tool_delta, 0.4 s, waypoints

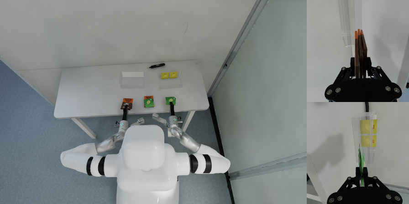R 130 1174 599, -2 28 96, 0 -96 28, 6. L -193 1177 570, 3 26 96, -1 97 -26, 21. Camera 1251, 0 89 46, 100 0 0

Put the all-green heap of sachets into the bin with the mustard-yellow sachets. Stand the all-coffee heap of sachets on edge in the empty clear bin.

R500500501500500500494 L500491504497501500479
